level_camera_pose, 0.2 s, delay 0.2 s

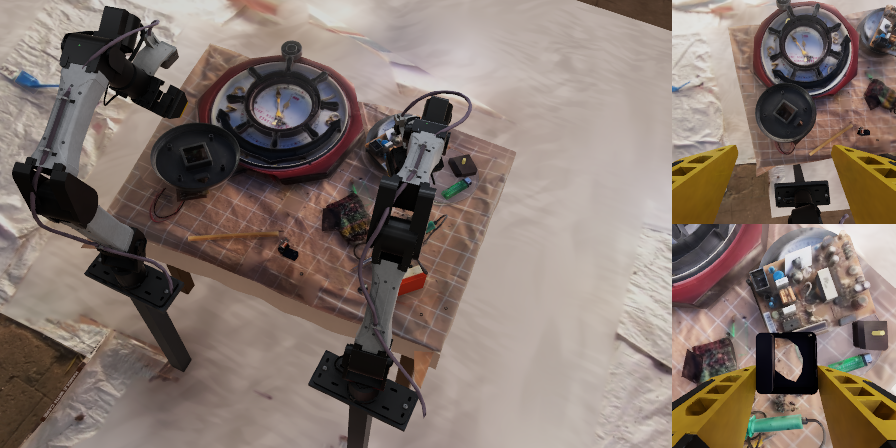R 166 1167 904, -11 90 42, 96 -1 27, 56. L -361 967 927, 23 88 42, 86 2 -51, 93. Camera 1281, 0 84 54, 100 0 0
R542792476489590542596499527056 L410742482523588542586502449093

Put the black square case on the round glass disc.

R561800479476588541582496557015 L410742482523588542586502449094
